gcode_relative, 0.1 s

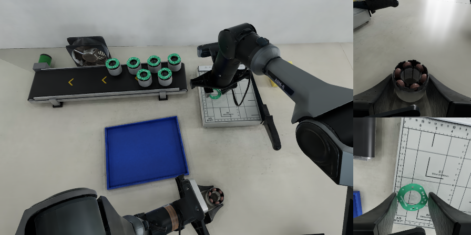R 453 -120 48, 9 3 -99, 17 -99 -2, 43. L 158 -90 -14, 34 -82 -46, -93 -37 -1, 43. Camera 89 9 589, 46 -2 -89, -4 -100 0

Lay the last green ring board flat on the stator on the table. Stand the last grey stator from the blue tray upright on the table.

T1 G91 G1 X0.0 Y0.0 Z0.0 A0.0 B0.0 C0.0 S35.6
T2 G91 G1 X0.1 Y0.3 Z0.2 A0.2 B0.0 C-0.1 S38.8
